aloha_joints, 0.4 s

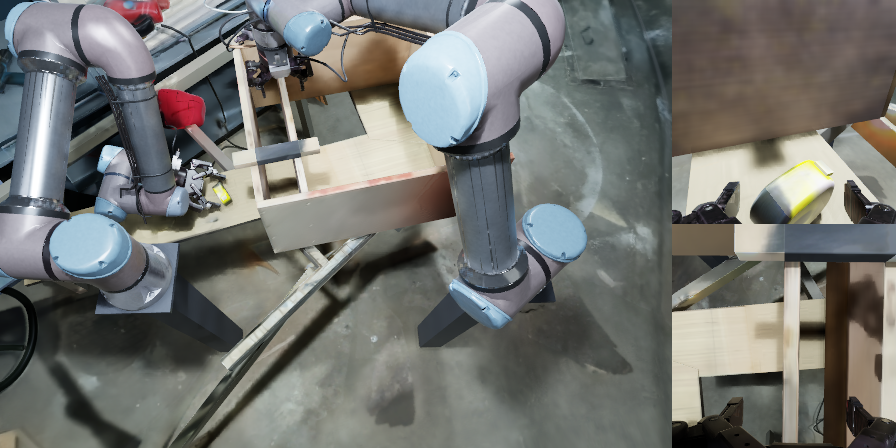R joints 129 -60 86 -115 -90 29, 433 94 299, 0 -2 -100, -18 98 -2, 88. L joints 85 -18 137 -209 -149 -90, 305 297 21, -7 -85 -52, -100 8 1, 87. Camera -289 -13 1149, 40 -1 -92, -3 -100 0
[1.480, -0.312, 2.390, -3.656, -2.608, -1.579, 0.99, 2.249, -1.055, 1.502, -2.000, -1.575, 0.504, 1.00]

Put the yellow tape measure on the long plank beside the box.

[1.489, -0.463, 2.468, -3.570, -2.534, -1.561, 1.00, 2.249, -1.055, 1.502, -2.000, -1.575, 0.504, 1.00]
